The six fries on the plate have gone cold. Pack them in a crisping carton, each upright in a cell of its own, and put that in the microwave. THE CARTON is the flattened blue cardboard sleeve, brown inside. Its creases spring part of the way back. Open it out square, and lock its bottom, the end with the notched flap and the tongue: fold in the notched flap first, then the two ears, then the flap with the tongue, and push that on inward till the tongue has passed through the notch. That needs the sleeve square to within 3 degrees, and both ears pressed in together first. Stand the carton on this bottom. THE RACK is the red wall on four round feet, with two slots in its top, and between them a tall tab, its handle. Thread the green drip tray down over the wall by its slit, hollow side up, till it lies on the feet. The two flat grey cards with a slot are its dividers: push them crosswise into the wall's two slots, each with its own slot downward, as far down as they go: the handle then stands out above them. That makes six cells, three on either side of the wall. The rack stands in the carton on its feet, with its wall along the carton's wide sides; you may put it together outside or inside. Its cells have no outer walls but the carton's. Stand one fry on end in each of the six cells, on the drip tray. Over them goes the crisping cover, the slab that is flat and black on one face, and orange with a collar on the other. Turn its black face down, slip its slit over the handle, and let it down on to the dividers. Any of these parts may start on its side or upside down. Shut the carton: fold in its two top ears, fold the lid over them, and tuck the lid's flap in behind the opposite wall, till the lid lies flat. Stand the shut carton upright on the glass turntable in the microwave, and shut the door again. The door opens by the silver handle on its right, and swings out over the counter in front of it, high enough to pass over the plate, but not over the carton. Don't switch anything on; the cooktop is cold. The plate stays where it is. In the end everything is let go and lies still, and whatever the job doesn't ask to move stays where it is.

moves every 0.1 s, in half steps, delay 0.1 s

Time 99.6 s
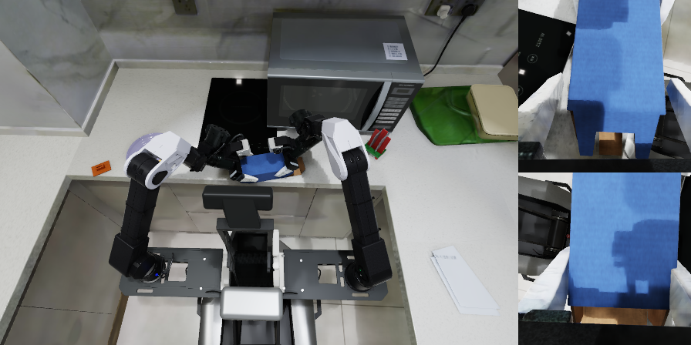C560 R509715379435575489483500599081 L491711375578562512518498402101

L465454495
L465454495
L478472499
L492486502
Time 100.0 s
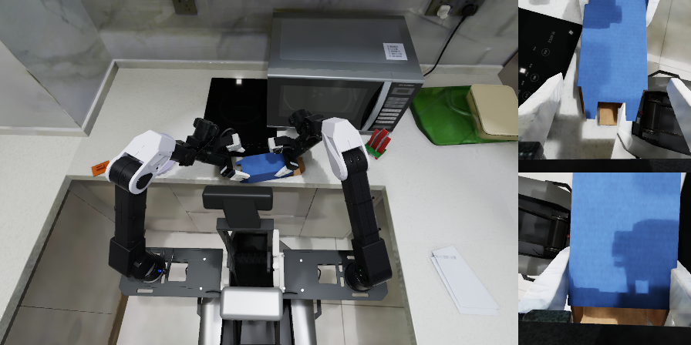C560 R509715379435575489483500599081 L484702374578562512518497402101

hold
hold
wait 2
R502472499 L482466497
R503440501 L465430495
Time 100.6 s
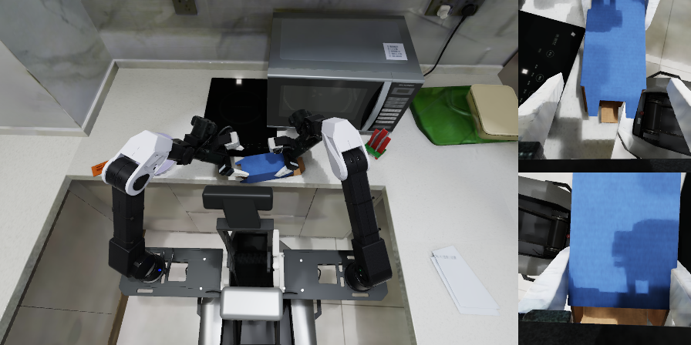C560 R509715379435575488483501599081 L483700374578562512518497402101

R503418505501504513490 L460404510506506494467
R501404513505508532490 L464398522507512489467
R509416515508512537490 L467416531503512489460
R514434515510512532490 L474432534501512490469
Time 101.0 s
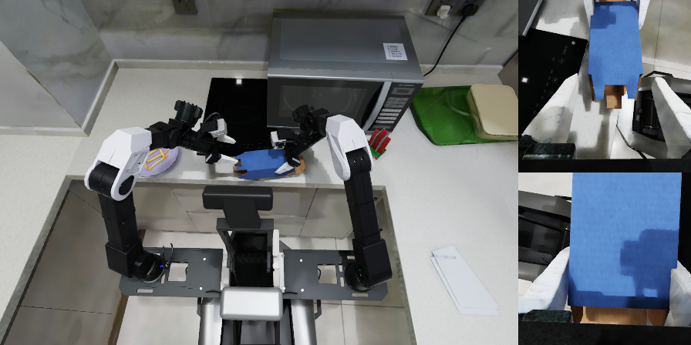C560 R510707379428569487486505599081 L476683375581558508510499401065

R511446507507510528490 L480448533501510490482
R506454506507504519490 L488474523500504496495
R506456506508506521490 L495478519500506496500
R505452509508508525490 L500476516501510495500
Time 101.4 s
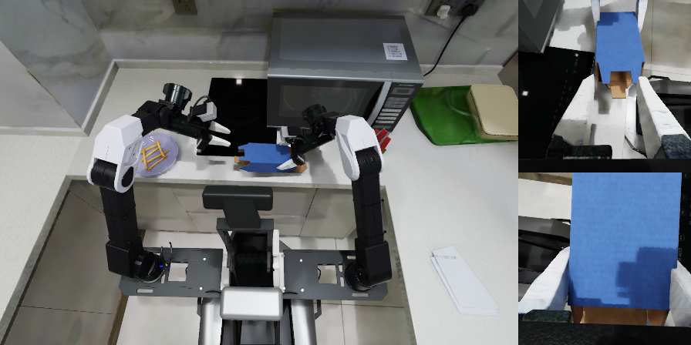C560 R511702380419558492492503600081 L473673379585553502503499400040

R510454506508508525490 L499476522501508495500
R507456508509504518490 L499484514500504496500
R506460506508504516490 L506498510
R503460505509504518490 L511508503
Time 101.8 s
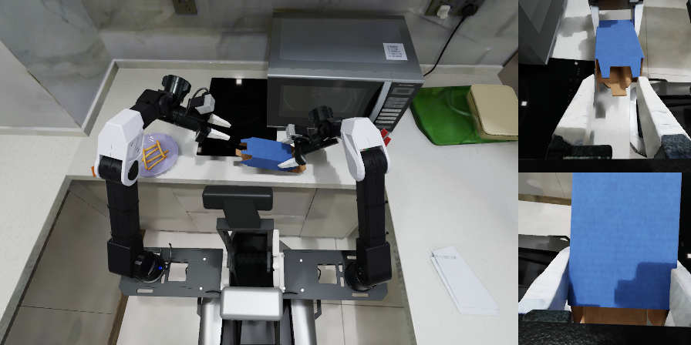C560 R512700381412548496497503600081 L473669382587550498498500400040

R507462503508504516490 L514512501
R507460503508504516490 L517512497
R505460504508502516490 L517512497
R507460503508502516490 L515510498
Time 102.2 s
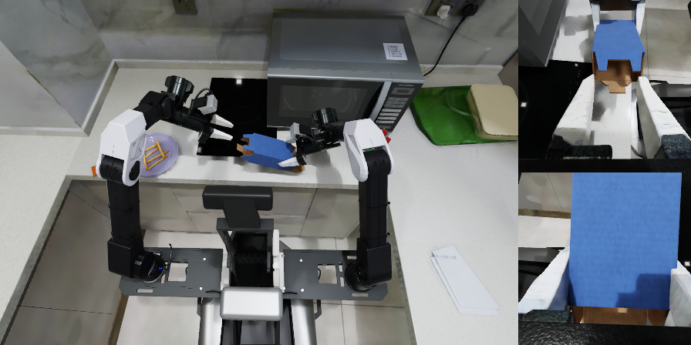C560 R513698381408540499500503600081 L475670382587549499498500400040

R505464504507502512490 L511508498
R504468502509500507490 L506506499
R501468502510500506490 L503504498
R501468502509498507490 L503504498
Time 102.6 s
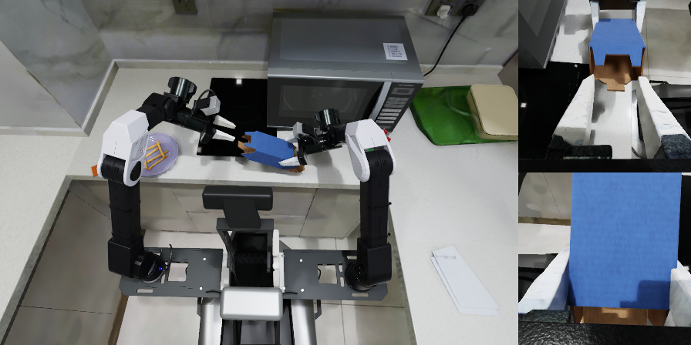C560 R514697381407537501502503600081 L476671382587549498498500400040

R500470500508498505490 L503502498
R501470502508498505490 L503502498
R500474504508500505490
R499484503507500503490
